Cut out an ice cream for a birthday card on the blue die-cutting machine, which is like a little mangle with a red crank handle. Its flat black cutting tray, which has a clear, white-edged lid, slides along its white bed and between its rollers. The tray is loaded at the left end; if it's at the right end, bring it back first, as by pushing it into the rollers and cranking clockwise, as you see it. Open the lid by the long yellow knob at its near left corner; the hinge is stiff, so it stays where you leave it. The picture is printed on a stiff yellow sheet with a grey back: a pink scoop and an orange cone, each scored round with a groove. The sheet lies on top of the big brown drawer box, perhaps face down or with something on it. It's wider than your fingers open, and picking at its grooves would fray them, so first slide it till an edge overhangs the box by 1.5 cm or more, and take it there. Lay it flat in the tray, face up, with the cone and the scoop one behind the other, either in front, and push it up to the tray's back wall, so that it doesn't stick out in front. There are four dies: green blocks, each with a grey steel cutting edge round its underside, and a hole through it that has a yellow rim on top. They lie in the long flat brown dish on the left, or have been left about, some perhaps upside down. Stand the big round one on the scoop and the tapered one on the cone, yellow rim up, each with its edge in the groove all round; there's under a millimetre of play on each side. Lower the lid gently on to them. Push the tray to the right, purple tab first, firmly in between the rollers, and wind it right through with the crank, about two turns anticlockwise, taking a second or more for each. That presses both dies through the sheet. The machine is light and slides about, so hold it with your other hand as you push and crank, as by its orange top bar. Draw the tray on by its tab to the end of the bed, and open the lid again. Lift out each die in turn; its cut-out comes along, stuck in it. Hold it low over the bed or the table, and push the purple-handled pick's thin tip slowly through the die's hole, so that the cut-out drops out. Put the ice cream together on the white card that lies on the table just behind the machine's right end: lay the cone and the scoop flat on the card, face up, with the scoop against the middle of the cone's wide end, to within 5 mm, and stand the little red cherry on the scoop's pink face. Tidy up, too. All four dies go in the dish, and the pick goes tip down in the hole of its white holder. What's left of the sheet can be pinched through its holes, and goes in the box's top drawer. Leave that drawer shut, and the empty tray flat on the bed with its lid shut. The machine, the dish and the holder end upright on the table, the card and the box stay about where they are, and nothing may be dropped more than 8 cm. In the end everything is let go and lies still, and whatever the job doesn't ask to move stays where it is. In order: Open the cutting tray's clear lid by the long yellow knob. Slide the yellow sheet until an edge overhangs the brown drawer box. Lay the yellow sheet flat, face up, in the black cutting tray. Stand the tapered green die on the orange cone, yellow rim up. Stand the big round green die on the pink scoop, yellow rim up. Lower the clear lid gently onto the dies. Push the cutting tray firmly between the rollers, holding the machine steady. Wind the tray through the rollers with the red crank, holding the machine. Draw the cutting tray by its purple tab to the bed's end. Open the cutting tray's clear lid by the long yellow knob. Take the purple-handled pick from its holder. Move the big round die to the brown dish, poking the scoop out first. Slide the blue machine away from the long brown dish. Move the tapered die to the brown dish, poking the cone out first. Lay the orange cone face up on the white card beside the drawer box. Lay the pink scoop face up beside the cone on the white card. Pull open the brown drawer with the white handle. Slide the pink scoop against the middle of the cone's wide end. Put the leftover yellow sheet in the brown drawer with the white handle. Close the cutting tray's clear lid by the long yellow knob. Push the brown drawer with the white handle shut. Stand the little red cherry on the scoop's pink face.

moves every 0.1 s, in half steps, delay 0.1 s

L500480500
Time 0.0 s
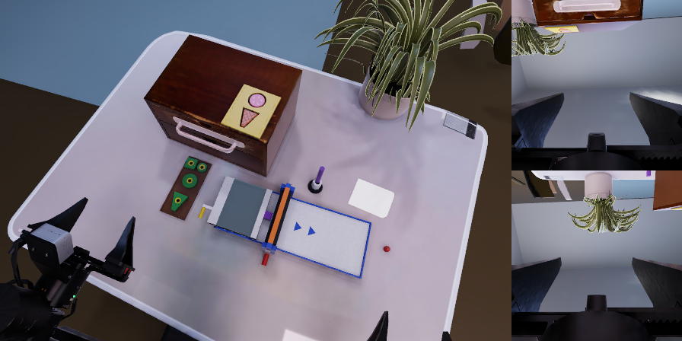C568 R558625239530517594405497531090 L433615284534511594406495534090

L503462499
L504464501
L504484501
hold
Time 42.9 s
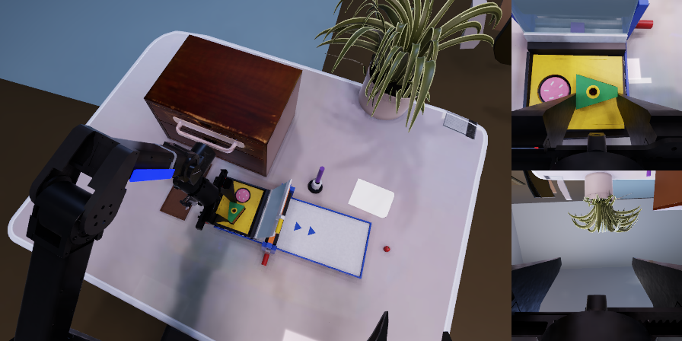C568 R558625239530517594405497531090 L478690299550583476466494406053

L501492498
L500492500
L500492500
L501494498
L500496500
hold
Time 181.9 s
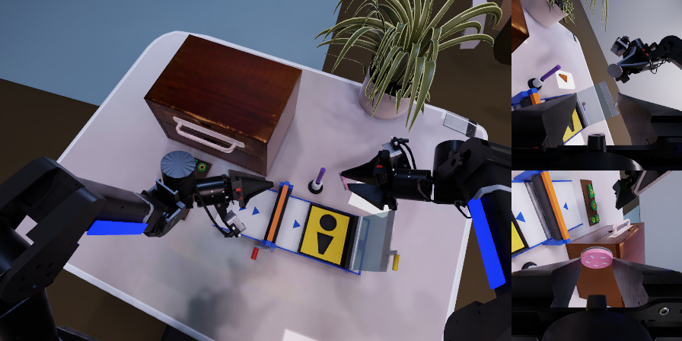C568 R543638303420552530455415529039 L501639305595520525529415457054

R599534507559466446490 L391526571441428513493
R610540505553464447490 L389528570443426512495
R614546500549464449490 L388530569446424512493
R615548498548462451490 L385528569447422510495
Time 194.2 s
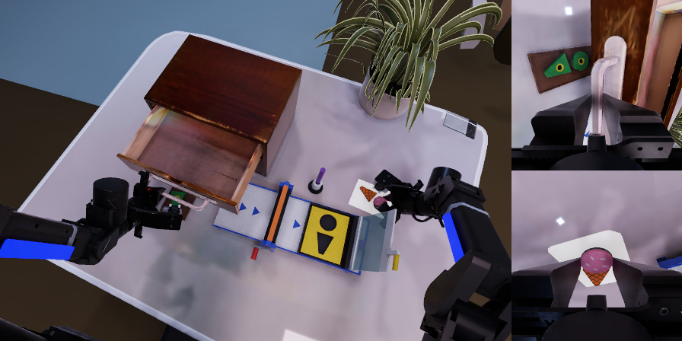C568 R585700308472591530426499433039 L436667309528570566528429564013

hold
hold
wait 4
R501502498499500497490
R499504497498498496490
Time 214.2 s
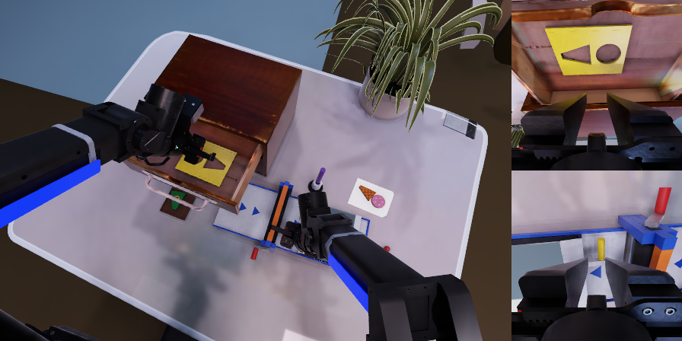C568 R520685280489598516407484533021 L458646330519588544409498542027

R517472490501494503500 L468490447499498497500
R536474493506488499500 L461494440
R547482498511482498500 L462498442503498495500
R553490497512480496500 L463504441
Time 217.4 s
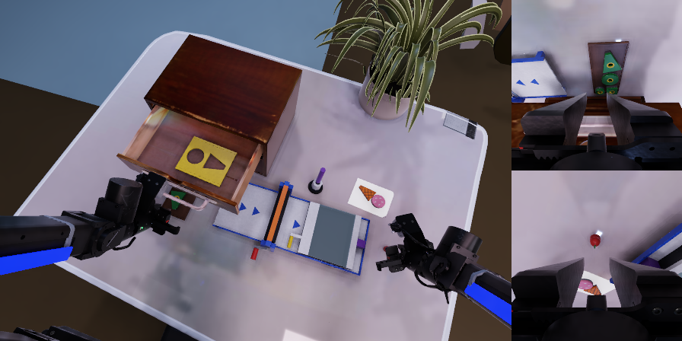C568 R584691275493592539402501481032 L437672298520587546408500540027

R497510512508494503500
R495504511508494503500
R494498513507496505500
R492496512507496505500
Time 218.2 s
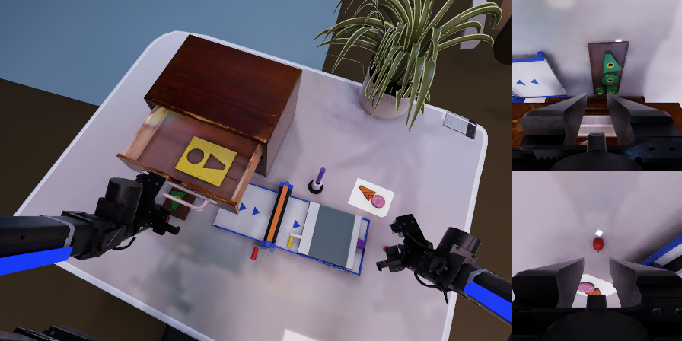C568 R585693276493591540402501480032 L437672298520587546408500540027

R494498505
R498500503
hold
hold
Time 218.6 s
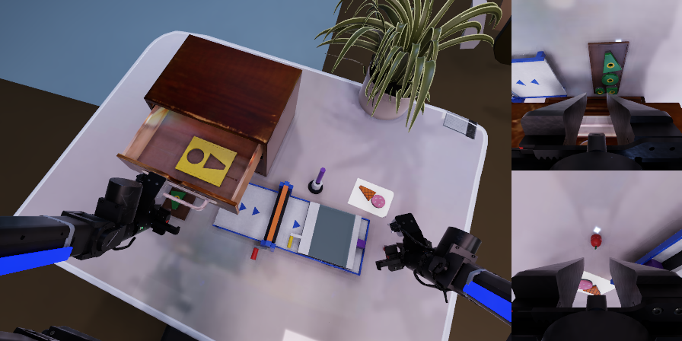C568 R584693277491591542402500479032 L437672298520587546408500540027

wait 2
R500512500 L505500513
R500524500 L512500525
R500532500 L515500535
R502530501 L515500535
R503522502 L518496544502498501500
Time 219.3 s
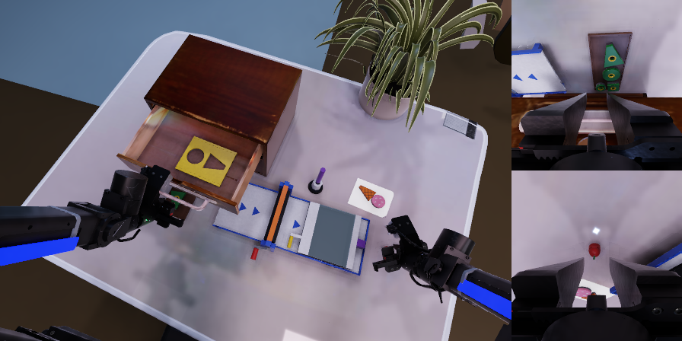C568 R584698276491591541402500479032 L440672304520587546408500540027

R503516502 L523490555506498499500
R503510502 L527484567509500497500
R503508502 L528482570509500497500
R502504501 L527482567508500498500
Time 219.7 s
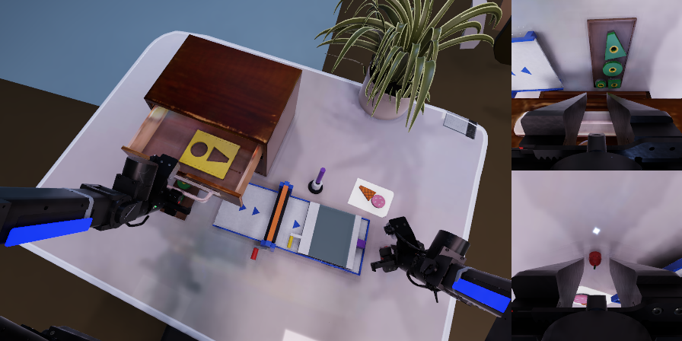C568 R584701276491591542402500479032 L443672310519588544408500540027

L525482566508500498500
R502500501500500500494 L525482566507500497500
R501500498500500500494 L525484566507500497500
R501500498500500500488 L527484567508500498500
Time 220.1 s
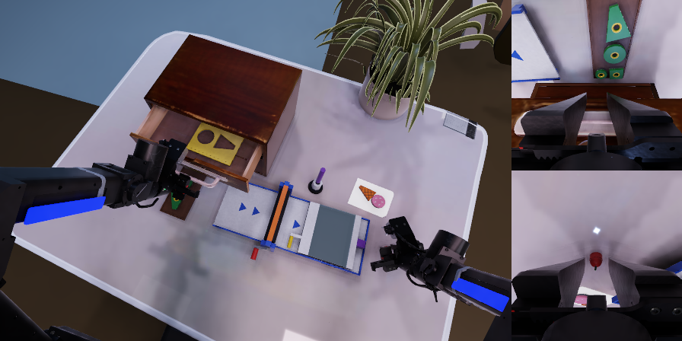C568 R584701277491590542402500478028 L447671319519588544408500540027

R501500498500500500488 L528484565509500497500
R501500498500500500488 L527484564508500498500
R501500498500500500490 L525484563507500497500
R501500498500500500492 L525484563507500497500
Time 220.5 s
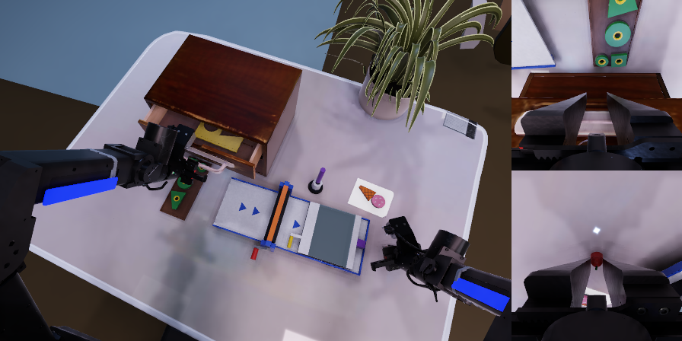C568 R584701277491590542402500478015 L451671329519588544408500540027

R500500500500500500492 L525484563508500498500
R498500499500500500495 L519486547508500498500
R500500500500500500504 L515486542508500498500
L515486542508500498500
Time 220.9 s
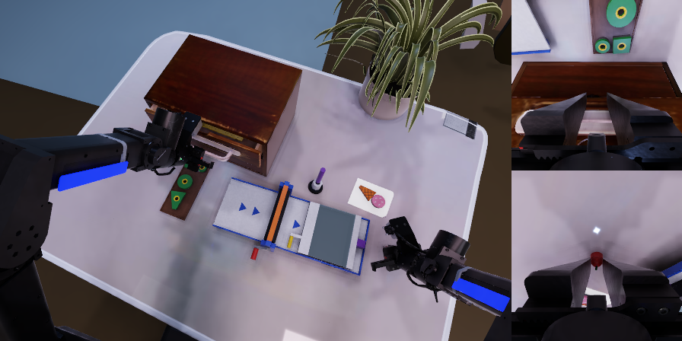C568 R585701277491590542402501478015 L454670336520587545408500540027

L512488535508500498500
L512488532508500498500
L512486532509500497500
L512484535509500497500
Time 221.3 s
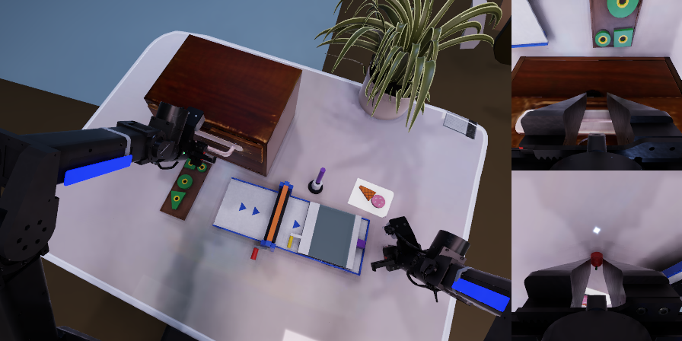C568 R585701277491590542402501478015 L455669339520587545408500540027

L512484532509500497500
L512484532511500498500
L512482532511500498500
L512482532512500496500
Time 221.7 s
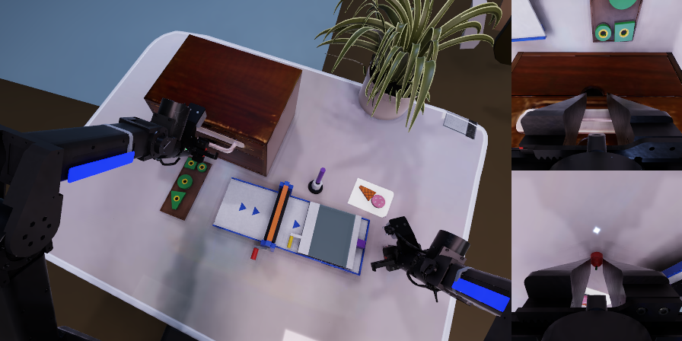C568 R585701277491590542402501478015 L456669341520587545408500540027

L512482532512500496500
L512482532512500496500
L510480531512500496500
L510480531515500496500
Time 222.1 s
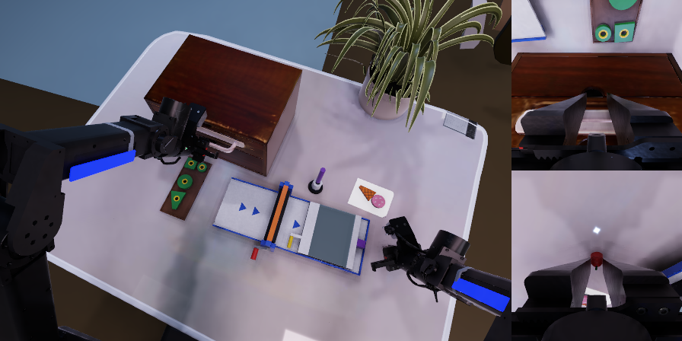C568 R585701277491590542402501478015 L456669341520587545408500540027

L511480530515502496500
L512480532515502496500
L511480530513500495500
L511480530513500495500
R501484503 L499490504509500497500
R499468504 L487500477503500499500
R503464507 L483504464499500502500
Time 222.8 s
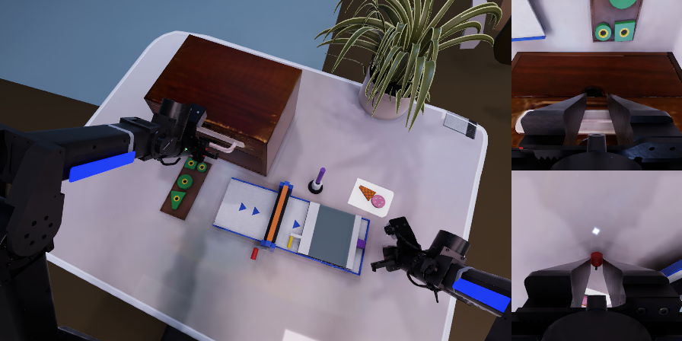C568 R584700276491591541402500478015 L456669341520586547408500540027

R503454514 L486508449495500504500
R502448516 L491506443
R503452531 L512492440
R503464538 L532484439
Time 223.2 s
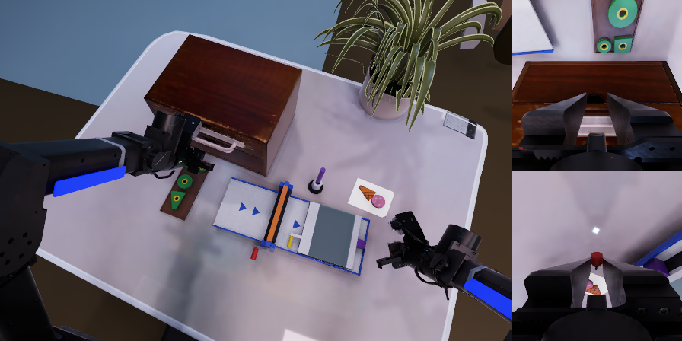C568 R585691279491591542402500478015 L455668332520586546408500540027

R499482526 L528488451
R499490540 L525490452
R500492563 L529490447
R500492568 L533488445
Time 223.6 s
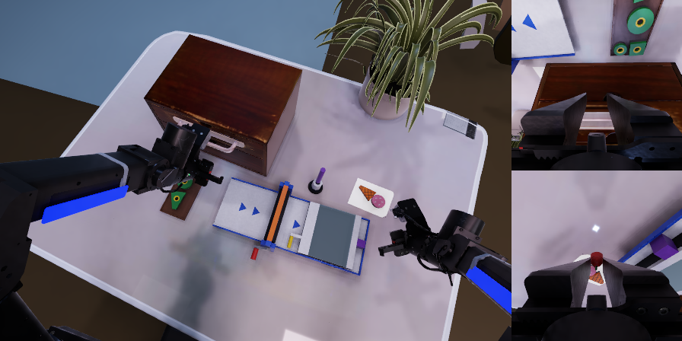C568 R586687288491590542402500478015 L463664323521586547409500541027

R497496565 L515498464
R498498567 L494506484495496504500
R499498565 L486508493495496504500
R498500557 L488508492
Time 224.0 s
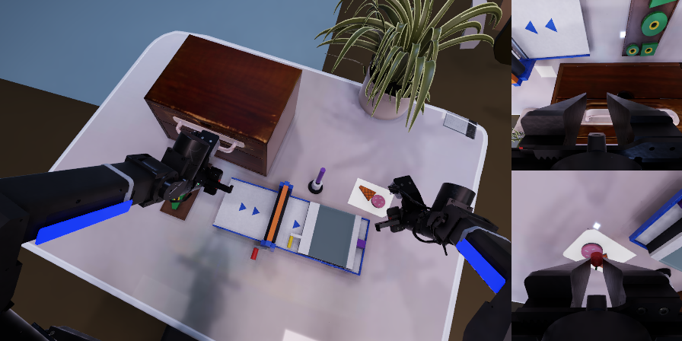C568 R585686300491590542403500478015 L467662319521586547409500541027

R498504545 L488508492
R499504526 L490508493
R502512518 L493506493
R502516518 L495502497
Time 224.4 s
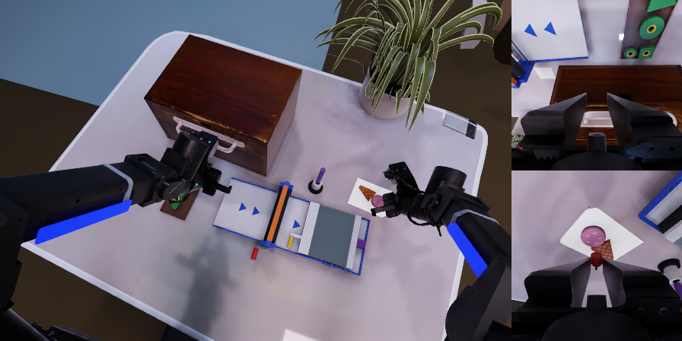C568 R584687308490590542403500478015 L466663318520587546408500540027

R503514514
R500514510
R502514508
R502516508
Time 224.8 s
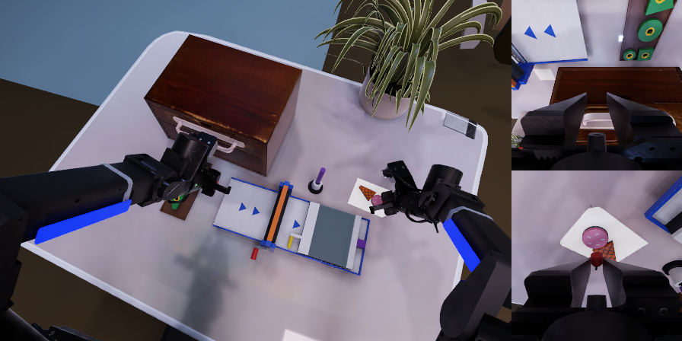C568 R584690309490591541402499478015 L465663318520587545408500540027

R503516509
R504514512
R504514512
R503508509
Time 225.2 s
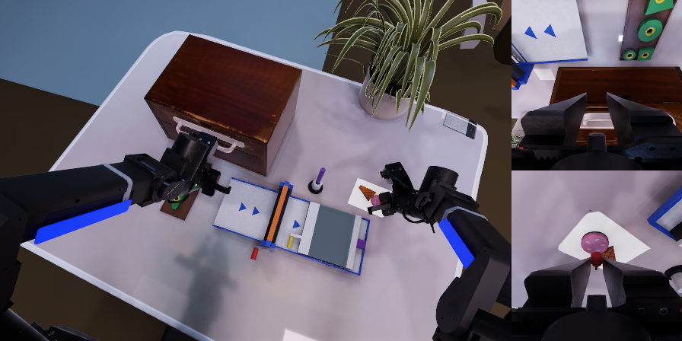C568 R584693309490591541402499478015 L465663318520587545408500540027

R503502509
R503498509
R503500507
R503500507
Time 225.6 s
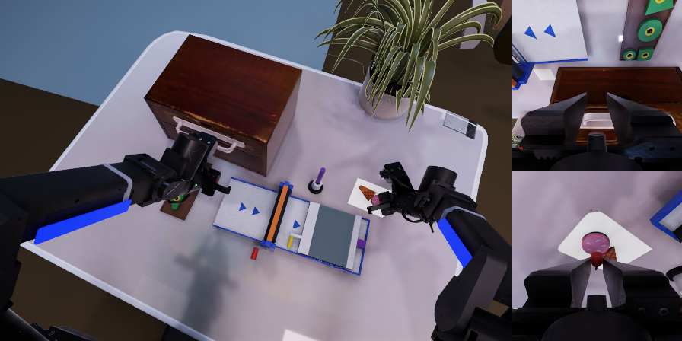C568 R584693310490591541402499478015 L465663318520587545408500540027

R503500507
R502500504
hold
hold
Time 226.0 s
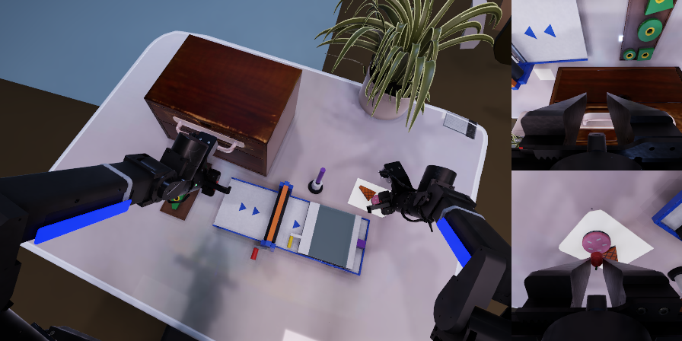C568 R585693310491591541402500478015 L465663318520587545408500540027

hold
hold
R497512501
R494524501
R494526501
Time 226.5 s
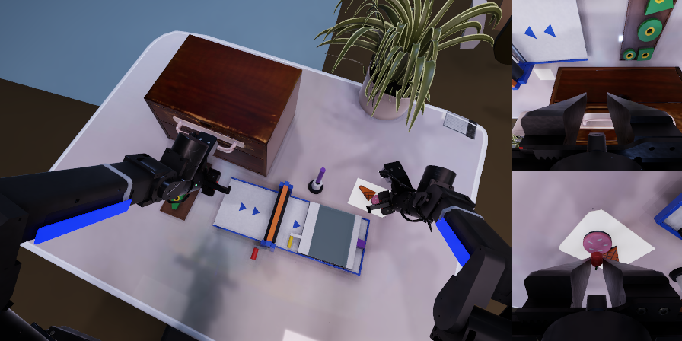C568 R585694311491591542402500479015 L465663318520587545408500540027

R498518503
R502508504
R502504504
R502504501
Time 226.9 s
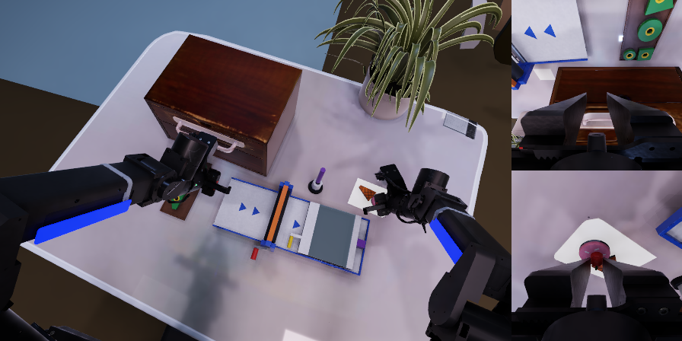C568 R584698311491591541402500478015 L465663318520587545408500540027

hold
hold
hold
R500502500500500500518
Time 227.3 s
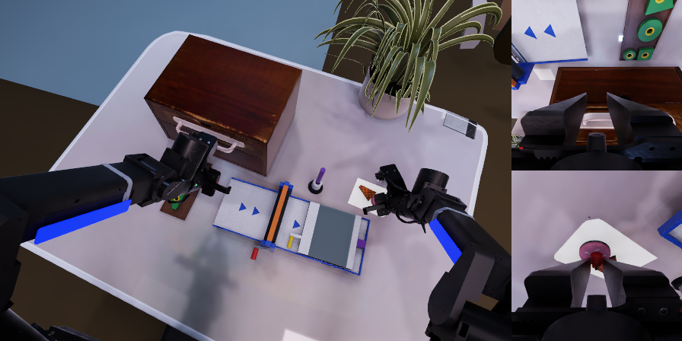C568 R584698311491591542402501479015 L465663318520587545408500540027

R500502500500500500518
R500502500500500500512
hold
hold
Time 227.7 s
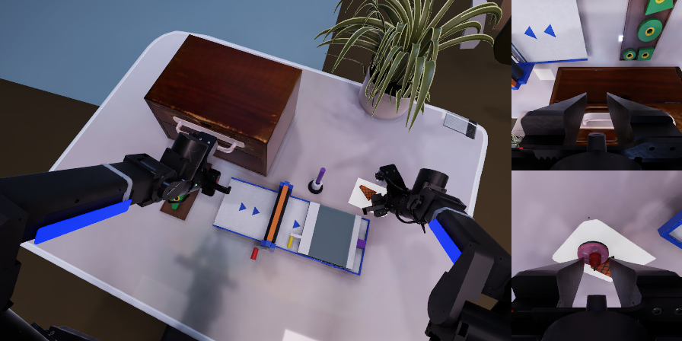C568 R584699311491590542402500478032 L465663318520587545408500540027

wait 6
R501484496
R502468494
R501452488
R502444487
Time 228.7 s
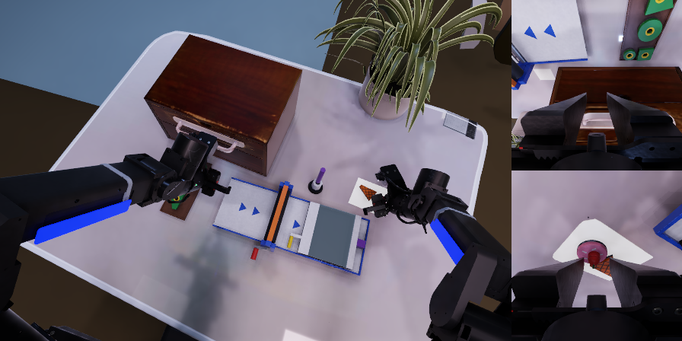C568 R584696310491591541402501479032 L465663318520587545408500540027

R506446470
R509450455
R511454445
R510460449
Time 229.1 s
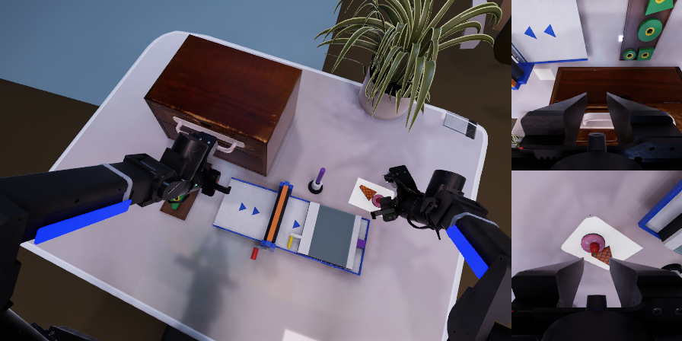C568 R585687304492591541402501479032 L465663318520587545408500540027

R507468458
R501478477
R498480482
R499480480
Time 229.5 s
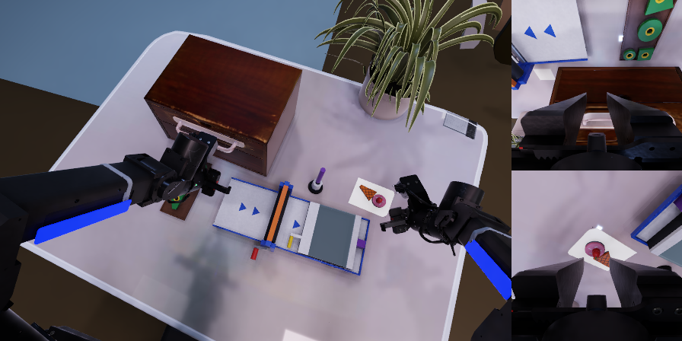C568 R587682296492591541402501479032 L465663318520587545408500540027

R502478479
R504480483
R499482487
R496484488
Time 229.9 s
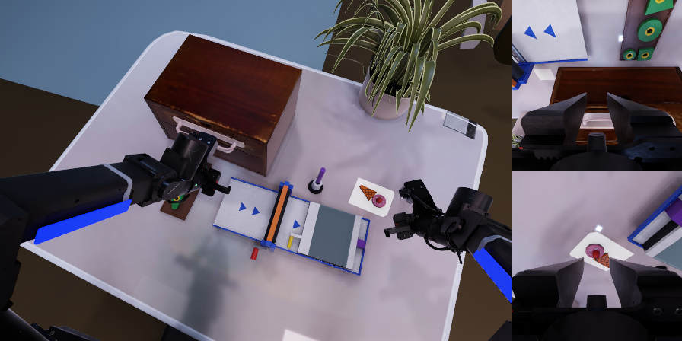C568 R588680292492591541402501479032 L465663318520587545408500540027

R499484487
R499484487
R500486490
R496488495
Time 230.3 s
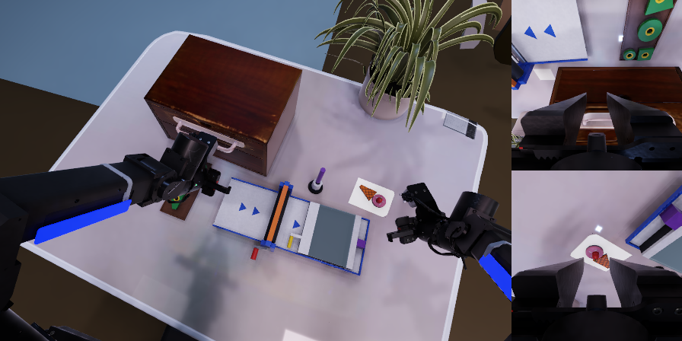C568 R588679290492591541402501479032 L465663318520587545408500540027

R496490499
R497492501
R497492501
R497492501
R494492501
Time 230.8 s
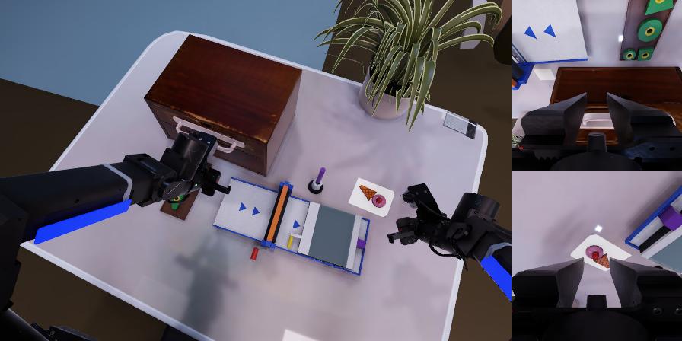C568 R588678290492591541402501479032 L465663318520587545408500540027

R497494501
hold
hold
hold
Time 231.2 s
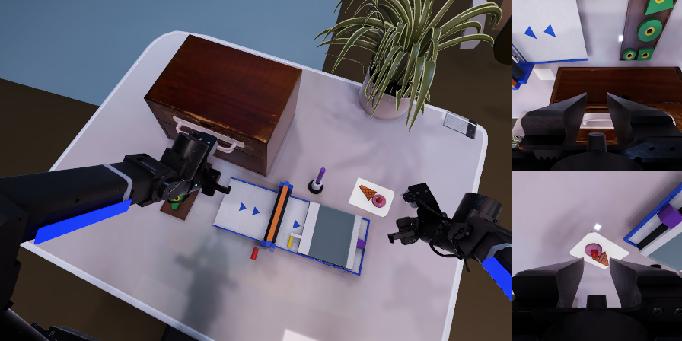C568 R588678290491590542402501478032 L465663318520587545408500540027

hold
hold
hold
hold
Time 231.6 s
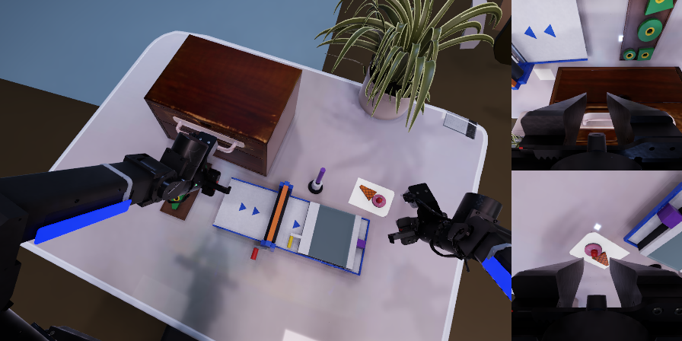C568 R588678290491590542402500478032 L465663318520587545408500540027

hold
hold
hold
hold
